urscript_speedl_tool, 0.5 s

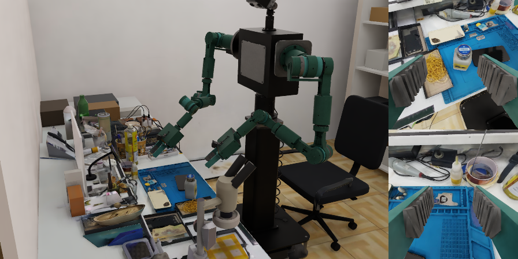R -202 787 1816, -68 66 -30, -38 4 93, 46. L 63 717 1562, -71 71 1, 1 0 100, 60. Camera 915, 0 34 94, 100 0 0

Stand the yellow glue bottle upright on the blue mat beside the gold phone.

speedl(in_tool([0.047, 0.010, 0.080, -0.03, 0.03, -0.02]), a=5) # right
rq_move(114) # right
speedl(in_tool([0.000, 0.000, 0.000, 0.00, 0.00, 0.00]), a=5) # left
rq_move(63) # left
